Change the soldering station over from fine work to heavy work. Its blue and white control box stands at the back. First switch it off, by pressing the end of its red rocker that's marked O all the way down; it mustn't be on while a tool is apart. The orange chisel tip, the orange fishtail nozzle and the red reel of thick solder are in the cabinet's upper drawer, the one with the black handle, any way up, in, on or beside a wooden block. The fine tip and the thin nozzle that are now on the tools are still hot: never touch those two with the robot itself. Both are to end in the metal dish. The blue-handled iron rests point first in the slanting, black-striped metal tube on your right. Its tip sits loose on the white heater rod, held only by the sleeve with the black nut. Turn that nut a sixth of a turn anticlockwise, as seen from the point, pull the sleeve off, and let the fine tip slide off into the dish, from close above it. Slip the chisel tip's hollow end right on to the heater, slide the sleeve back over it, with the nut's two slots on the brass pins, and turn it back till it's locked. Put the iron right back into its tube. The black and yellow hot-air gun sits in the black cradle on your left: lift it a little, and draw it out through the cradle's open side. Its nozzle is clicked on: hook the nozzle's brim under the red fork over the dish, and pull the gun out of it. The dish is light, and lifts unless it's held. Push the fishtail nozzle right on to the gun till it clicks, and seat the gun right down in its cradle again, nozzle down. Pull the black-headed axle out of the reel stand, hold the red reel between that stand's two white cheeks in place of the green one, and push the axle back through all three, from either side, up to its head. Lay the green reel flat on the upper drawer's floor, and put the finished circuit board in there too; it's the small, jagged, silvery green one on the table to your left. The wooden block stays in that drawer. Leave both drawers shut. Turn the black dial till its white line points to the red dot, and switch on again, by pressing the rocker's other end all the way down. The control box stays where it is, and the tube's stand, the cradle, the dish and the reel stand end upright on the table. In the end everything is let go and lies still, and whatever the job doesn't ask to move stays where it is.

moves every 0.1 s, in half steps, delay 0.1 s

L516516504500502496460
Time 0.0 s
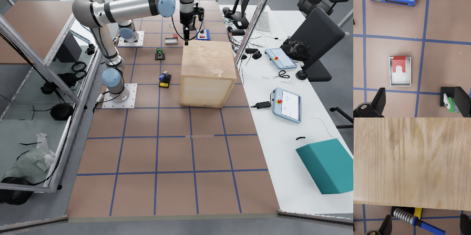C561 R518655472505600495501495400088 L515669603500600500510500401088

L532534508500502494460
L570572516500506486460
L602606524500508482490
L630634530500510476460
L646652534500510474460
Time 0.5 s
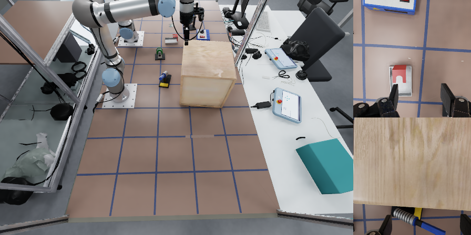C561 R518655472505600495501495400088 L522676604504600500508500400053

L654660536500510472460
L656664538500510470460
L658666538500512470465
L658668538500512470479
L656668536502512470491
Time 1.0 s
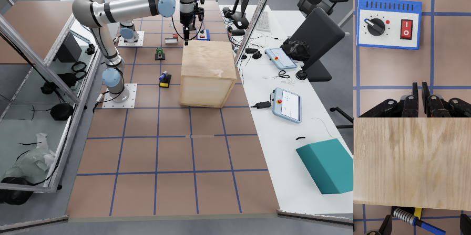C561 R518655472505600495501495400088 L545700610519598499503499400009

L654666536502512470492
L624654530502508476500
L594642524502506482500
L560614516502504488500
L534588508500502494500
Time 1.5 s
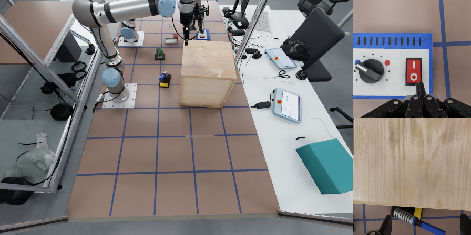C561 R518655472505600495501495400088 L566723614532595499497500400000

L518558504
L508536502
L504520502
L502510502
L500506502
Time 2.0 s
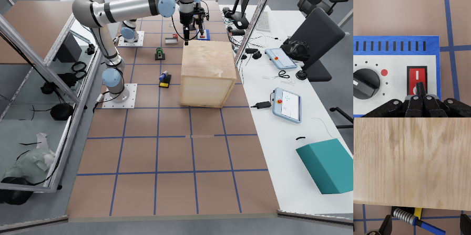C561 R518655472505600495501495400088 L569732615534594499497500400000

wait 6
L500500498
L500502498
L500504500
L500506500
L500506500
L500508500
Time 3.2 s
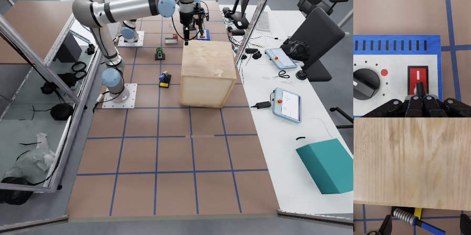C561 R518655472505600495501495400088 L569733615534594498497500400000

L500508500
L500508500
L500508500
L500508500
L500508500
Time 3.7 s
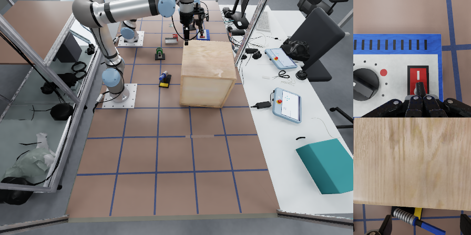C561 R518655472505600495501495400088 L569734615534594498497500400000

L500506500
L500508500
L500508500
L500508500
L500508500
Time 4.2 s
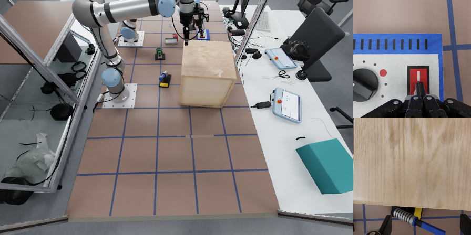C561 R518655472505600495501495400088 L569735615534594498497500400000

L500508500
L500508500
L500510500
L500510500
L500500500
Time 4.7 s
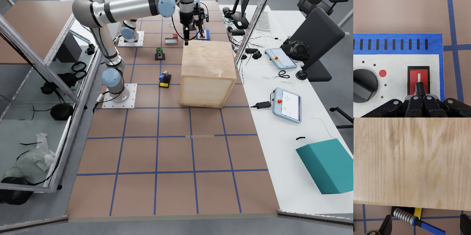C561 R518655472505600495501495400088 L569735615534594498497500400000

hold
L498498500
L498496500
L498494500
L500494500
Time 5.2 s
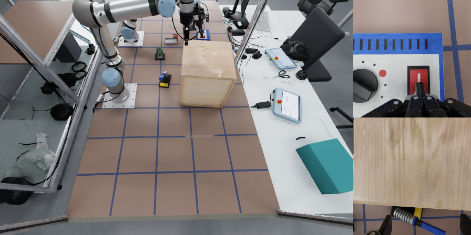C561 R518655472505600495501495400088 L569735615534594498497500400000

L500494500
L502494500
L502494500
L500460492
L500428482496500500500
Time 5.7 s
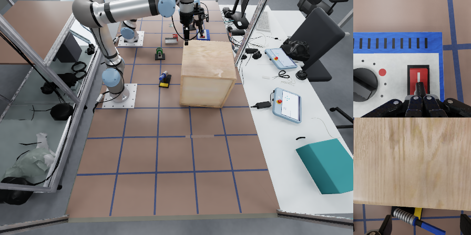C561 R518655472505600495501495400088 L569735615534594498497499400000

L494410432488504504534
L488402384478506510534
R494506498500494500500 L484402342470508514534
R486514494500488500500 L480404314466508518534
R456544484502462502460 L478406300462508520519
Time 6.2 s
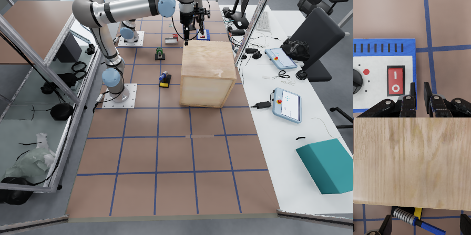C561 R518656472505600495502494400088 L568723604531595491495492400022

R428572472504440504460 L476408294462510520500
R398606460506412504460 L474408290460510522500
R376630452506392504490 L474408290460510522500
R366650450508380504471 L474408288460510522500
R360664448508372502485 L474410288460510522500
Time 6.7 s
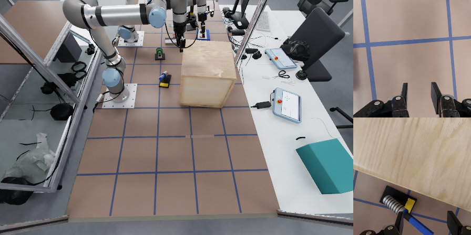C561 R507667467504600498535497406054 L565709574520593470492471405034

R362674450508370500500 L474412288462510522500
R366682450508368500500 L476410288462510522500
R376674456508376498500 L476410290462510524500
R386664460508382496500 L476410290462510524500
R410632468508406496500 L476416304464510522500
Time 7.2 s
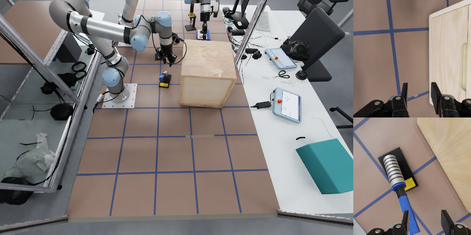C561 R487693459502600505586500449046 L561695542508587451492452413034

R430602476506428496500 L478424318466508520500
R454566484504454498500 L482440354474508516500
R474540490502472498500 L486454386480506514500
R486520494502486500500 L490472426486504510500
R494510498502492500500 L494484456492502506500
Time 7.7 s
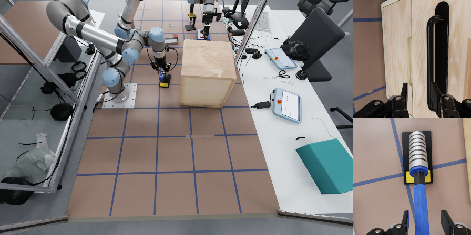C561 R477707456501600508598500482046 L559684517497578438493438422034

R498504498 L496494476
L498498488
L498502492
L498502496
L500504496
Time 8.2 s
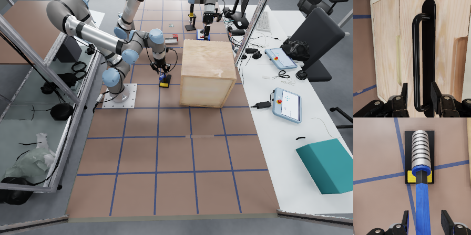C561 R477708456501600509599500485046 L558682513496577436494436424034

L500502498
hold
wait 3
R500514502 L500512492
R500530504 L500522484
R500554506 L498538472
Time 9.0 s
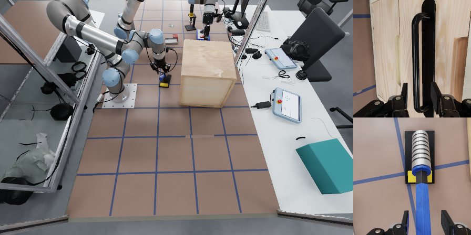C561 R476708456501600509599500484046 L558683513495577436494436424034

R500574508 L496552464
R500574508 L496550464
R500568506 L496546468
R498548506 L498532478500500502481
R498530504 L498520488500500502481
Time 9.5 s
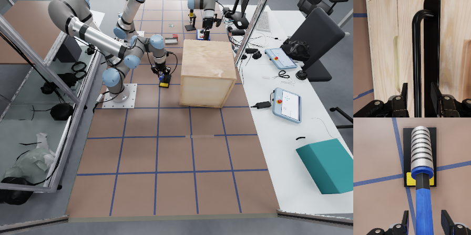C561 R477718457501600509599500484046 L558689508496576436494436424034

R498518502500502500460 L498512496500500502481
R498510502500502500460 L500506504
R500506500500500500460 L500504524500500500495
L502504544
R500502500500500500467 L506502578
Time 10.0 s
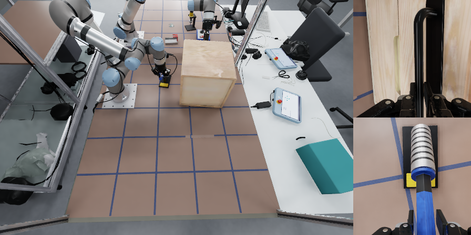C561 R476720457501600509599500483028 L558691507495576436494435424015

R500500498500500500478 L508500608
R498496492500500500478 L508500628
R496490486500500500478 L510500642
R494482476 L510500648
R494474466 L510500652
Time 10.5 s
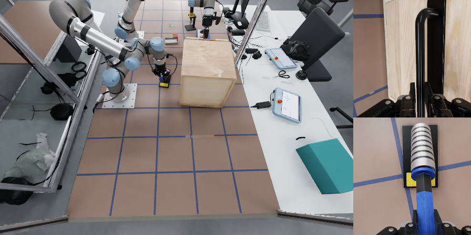C561 R476720456501600509599500484022 L559691522495576436494435424015

R492464454 L510500654
R492458444 L510500654
R490450434 L510500652
R490446428 L510498650
R490442424 L508498636
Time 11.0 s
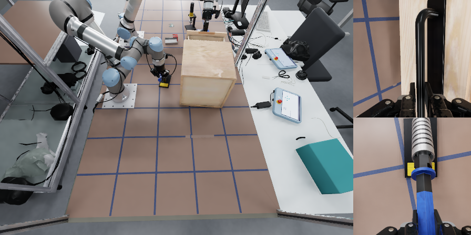C561 R475716450501600509599500484022 L561691545495576436494435424015

R488442422 L506498622
R490448432 L504498598
R492456442 L504500576
R494470460 L502500552
R496480474 L500498532
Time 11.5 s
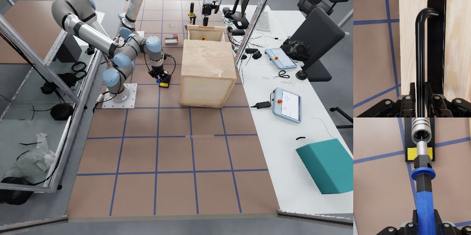C561 R473708439501600509599500484022 L562691561495576436494435424015

R498488486 L500498520
R500492492 L500498512
R500494496 L498498508
R500496496 L498498504
L498498504
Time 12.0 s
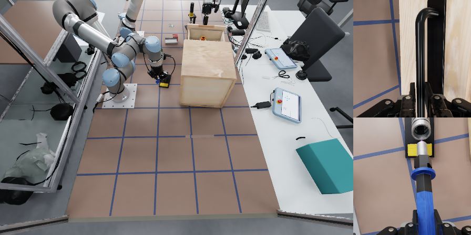C561 R473707437501600509599500484022 L562691564495576436494435424015

hold
hold
hold
hold
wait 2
R502488524500502504490 L502488510500500500515
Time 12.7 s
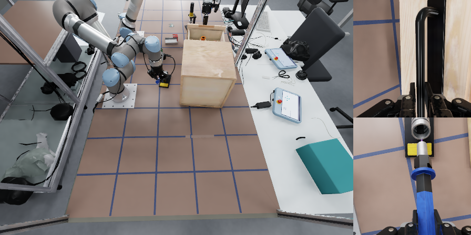C561 R473706437501600509599500484022 L562691565495577436494436424015

R504474546500502506490 L502476520500500500515
R510454596500506514490 L480460540496490510515
R514438638502508520490 L456448558492480518515
R518440676502512526490 L406462562484460538522
R520446702502514530490 L362480560478442556520
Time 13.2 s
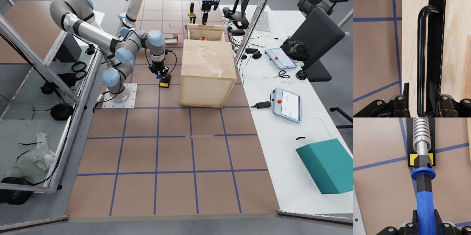C561 R474702446497600509598505482023 L560687569495576435499435424030

R520454716502514532490 L328498550472430570520
R520460726500514534490 L308508542470424580519
R520464730500514534490 L298516522468424588506
R520466732500514534490 L296518508466426592500
R518468734500514534490 L298520482466430598500
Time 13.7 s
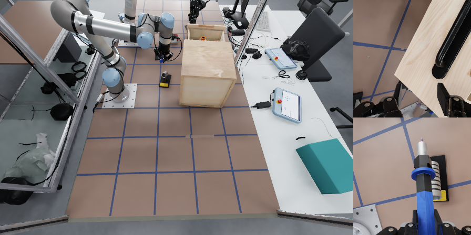C561 R478694478481598511594521475023 L535686577494564423547434442050

R518468734500514534490 L300520462466432600500
R518470724498512532490 L302520440466438604500
R518472712498512530490 L304522422466440606500
R512478668498510524490 L316522410468448602500
R508484628498508518490 L326524402470454598500
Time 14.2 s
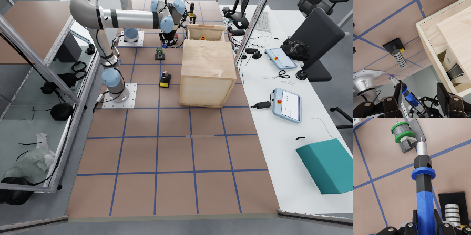C561 R481690511466593512588536468023 L505689571494546411590464475050

R504490582498504512490 L368526398478466576500
R502494548500502508490 L406530396484478554500
R500498526 L442526410490486532500
R500500512 L468522426494494518500
R500500506 L484514450498496508500
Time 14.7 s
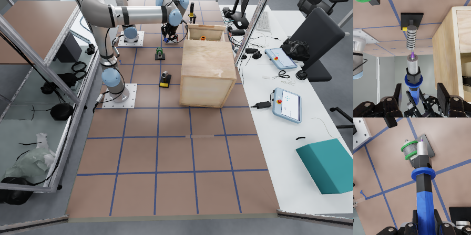C561 R482688523461591513585541466023 L486693556495534406600497494050

L492508468
L496504482
L498502490
L500502496
hold
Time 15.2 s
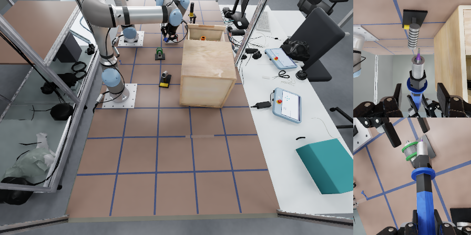C561 R482688524460591513584542466023 L484695551496533406600500495050

hold
hold
L500504486
L498510472500500502500
L496518452
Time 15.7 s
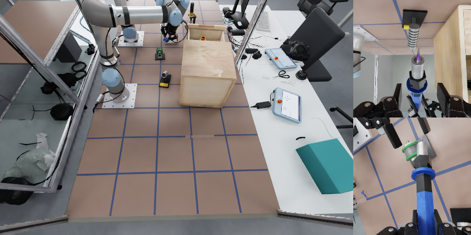C561 R482688524460591513584542466023 L485695551496533406600500495050

L496524436500502504500
L496524434
L496522440
L496516456
L498510472
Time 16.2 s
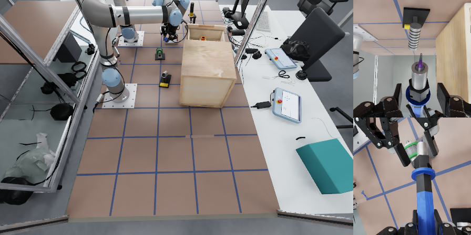C561 R482688524460591513584542466023 L484698542495533406600501495050

L498506484500500500460
L498504492500500500460
L500502496500500500460
hold
R500500500500500498490 L500500500500500500465
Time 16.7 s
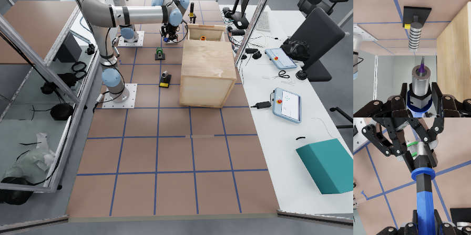C561 R482688524460591513584542466023 L484699539495533406600501495032

R500500500500498496490 L500500500500500500472
R502500500498490486490 L500500502502500500472
R502500500498482476490 L500500502502500500472
R502502500498472460490
R504502500498464450490
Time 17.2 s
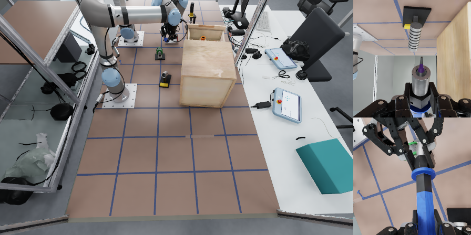C561 R482688524464593511587537469023 L484699539495533406600501495028

R506500498496458442490
R506500498496454436490
R506498498496454434490
R506498498496452434490
R506498500496452434490
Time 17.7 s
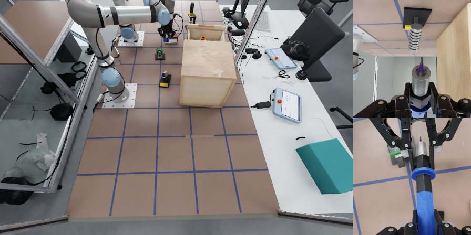C561 R483689524492600505599509489023 L484699539494534406600501495028

R508498500496452432490
R506496500496454434490
R506496500496454434490
R506496500496462446490
R504496500498468456490
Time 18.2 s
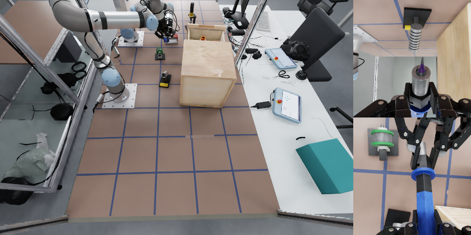C561 R484688524525597506596475513023 L484699540494534406600501494028

R502498500498480472490
R502498500498488482490
R500500500500494490490
hold
hold
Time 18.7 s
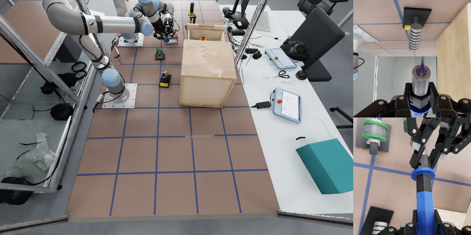C561 R485688524539592508589461523023 L484699540494534406600501495027

hold
hold
R500498498 L500502502
R500496494 L500506506
R500490486 L500510514
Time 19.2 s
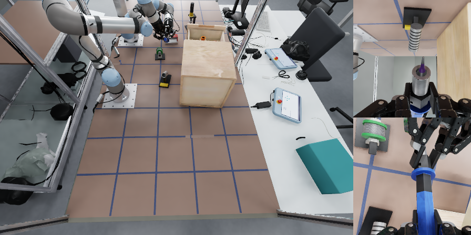C561 R484688524540591509588460524023 L484699540494534406600501495027

R500484478 L502514520
R498478468 L500520528
R498474460 L500524534
R490482456508502506490 L500532552506498502490
R484490452518504510490 L500538568510496502490
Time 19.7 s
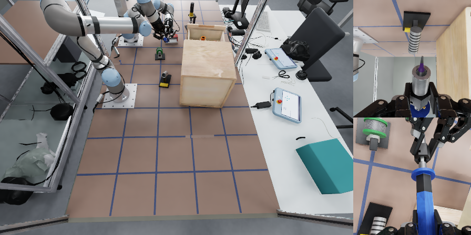C561 R484685520540591509588459524022 L484701543495534406600501495027

R470512452534506518490 L500550596518492502490
R460530452550508526490 L500558618526488504490
R448548454562512534490 L498564636532486504490
R442560456572514540490 L498570650536484504490
R436566456576514546490 L498572656538482504490
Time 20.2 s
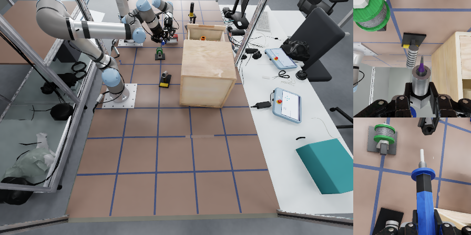C561 R480688513531592525593465514022 L485708557498543410600503499027

R434568458580516552490 L498574660540482504490
R438564460574514552490 L498574662540482504490
R444558464570512550490 L498574664540480504490
R456544472556510540490 L498574664540480504490
R468532480542508532490 L498574664540480504490
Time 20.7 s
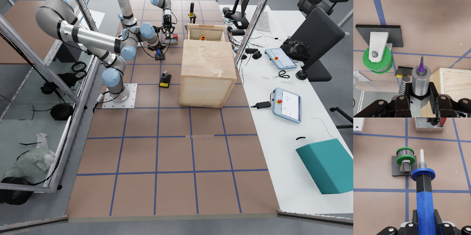C561 R470698507510582556599488499022 L485719581505560420599504509027

R480518488528506522490 L498572664540480502490
R490510492516504514490 L498572664540480502490
R496504496510502508490 L498568654538480502490
R498502498506502504490 L498564644534482502490
L498550614528484502490
